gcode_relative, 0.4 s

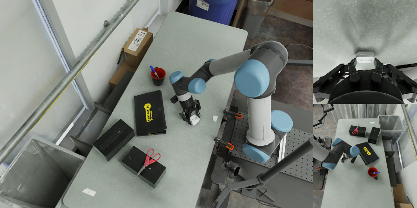R 377 -1 27, -52 26 -82, -44 -90 0, 57. Camera 355 701 1291, 17 -49 -86, -94 -34 0

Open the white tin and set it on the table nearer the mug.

G91 G1 X-6.7 Y3.5 Z39.9 A-8.4 B-16.9 C1.2 S17.6
